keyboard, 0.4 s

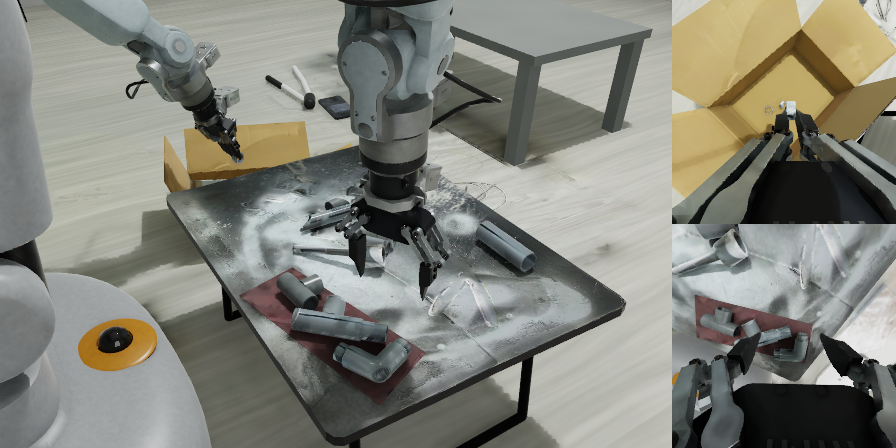R 66 478 610, 4 100 8, 84 1 -54, 80. L -214 636 1254, 30 89 35, 84 -7 -54, 10. Camera 823, 0 54 84, 100 0 0

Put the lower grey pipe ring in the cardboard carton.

R> a5 f5 w44 i5 q3 l2 L> a4 f42 w18 i1 e2 l1 x10
